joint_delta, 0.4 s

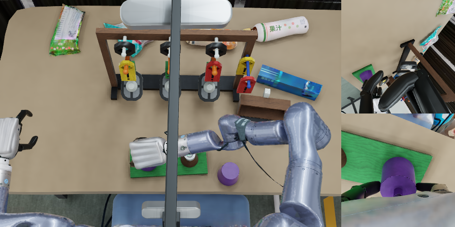R joints 70 -91 18 -83 32 -21 -175, 282 75 64, 12 4 -99, -33 95 0, 54, tips -13 85 139, -25 125 153, -27 73 96, -43 81 86, -57 79 69. L joints -11 -71 4 -90 80 96 3, 330 389 176, 50 -63 -59, 83 16 54, 55, tips 24 79 133, 44 124 147, 37 72 86, 53 78 76, 67 77 62. Camera -72 0 1278, 38 0 -93, 1 -100 0

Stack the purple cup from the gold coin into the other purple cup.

R515557516436514521520483m500500500 L500500500500500500500502t500500500i500499500m500500500
